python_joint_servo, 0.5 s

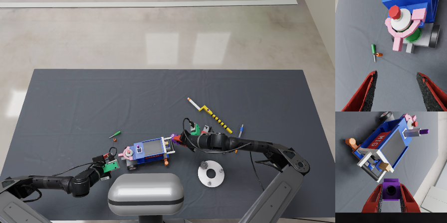R joints 32 128 -48 -26 -45 116, 409 -100 211, 31 65 -69, 34 61 72, 28. L joints -15 121 -24 66 80 -22, 338 216 152, 59 -25 -77, -80 -31 -51, 52. Camera 65 -30 1208, 45 -3 -89, -3 -100 2
right.servo_j([0.552, 2.236, -0.843, -0.458, -0.790, 2.019])
right.gripper.move(0.028)
left.servo_j([-0.256, 2.106, -0.418, 1.157, 1.404, -0.380])
left.gripper.move(0.052)

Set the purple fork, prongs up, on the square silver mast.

right.servo_j([0.516, 2.252, -0.769, -0.718, -0.750, 2.151])
right.gripper.move(0.000)
left.servo_j([-0.389, 2.114, -0.467, 0.925, 1.379, -0.459])
left.gripper.move(0.054)
